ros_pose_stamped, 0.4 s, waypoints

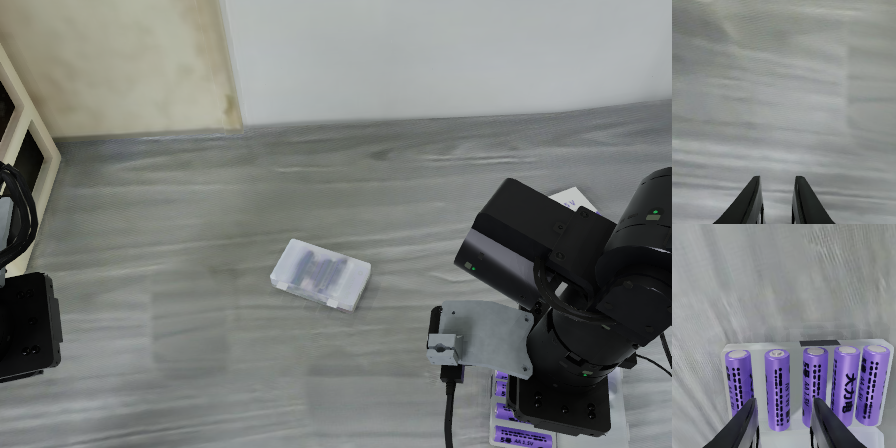R 137 -128 45, 6 8 -99, 97 -25 4, 27. L 179 280 122, 41 6 -91, 17 -99 1, 17. Camera -59 37 551, 62 -2 -79, -6 -100 -2
right_pose: {position: {x: 0.1373, y: -0.1284, z: 0.0455}, orientation: {x: -0.789, y: -0.612, z: -0.049, w: 0.013}}
right_gripper: {position: 0.0266}
left_pose: {position: {x: 0.1787, y: 0.2801, z: 0.1217}, orientation: {x: -0.974, y: -0.083, z: -0.212, w: 0.014}}
left_gripper: {position: 0.0169}

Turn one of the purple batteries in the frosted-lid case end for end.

right_pose: {position: {x: 0.1325, y: -0.1362, z: 0.0139}, orientation: {x: -0.790, y: -0.613, z: 0.020, w: -0.005}}
right_gripper: {position: 0.0214}
left_pose: {position: {x: 0.1788, y: 0.2799, z: 0.1218}, orientation: {x: -0.974, y: -0.084, z: -0.212, w: 0.015}}
left_gripper: {position: 0.0180}
